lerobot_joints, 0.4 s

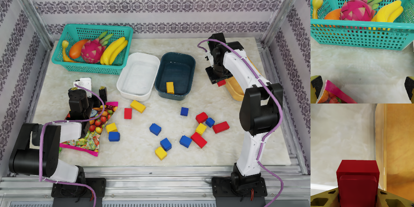R joints 11 113 98 -62 14 -8, 424 -264 124, 24 -20 -95, 27 -93 26, 31. L joints -6 84 23 40 -8 -1, 386 290 108, 93 5 -37, 4 -100 -4, 93. Camera -167 2 953, 49 1 -87, 0 -100 -1
{"right_j1.pos": 11.3, "right_j2.pos": 113.0, "right_j3.pos": 97.6, "right_j4.pos": -62.4, "right_j5.pos": 13.6, "right_j6.pos": -8.4, "right_grip.pos": 33, "left_j1.pos": -6.5, "left_j2.pos": 84.2, "left_j3.pos": 22.8, "left_j4.pos": 40.0, "left_j5.pos": -7.8, "left_j6.pos": -1.5, "left_grip.pos": 100}

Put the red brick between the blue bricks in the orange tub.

{"right_j1.pos": -0.9, "right_j2.pos": 125.6, "right_j3.pos": 108.5, "right_j4.pos": -45.7, "right_j5.pos": 15.5, "right_j6.pos": -29.2, "right_grip.pos": 0, "left_j1.pos": -6.5, "left_j2.pos": 84.2, "left_j3.pos": 22.8, "left_j4.pos": 40.0, "left_j5.pos": -7.8, "left_j6.pos": -1.5, "left_grip.pos": 100}
